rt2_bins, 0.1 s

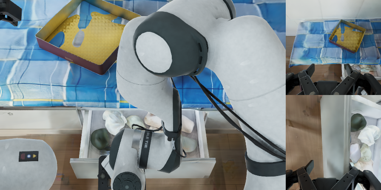R 211 39 -200, 46 1 -89, 89 0 46, 89. L 347 338 344, 48 0 -88, 0 -100 0, 89. Camera -199 -3 851, 57 1 -82, 2 -100 0

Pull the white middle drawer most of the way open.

0 118 128 129 128 133 128 1 128 128 128 128 128 128 1
